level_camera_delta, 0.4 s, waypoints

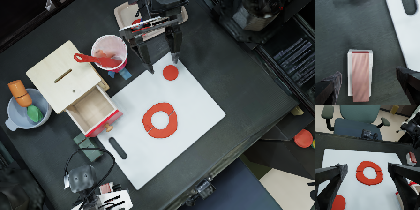R 16 514 169, 31 41 -86, -85 -29 -44, 62. L -139 609 -156, -11 97 21, 94 3 35, 56. Camera 693, 0 99 13, 100 0 0

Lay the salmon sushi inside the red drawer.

R500500500500500500501 L496516473491509494501
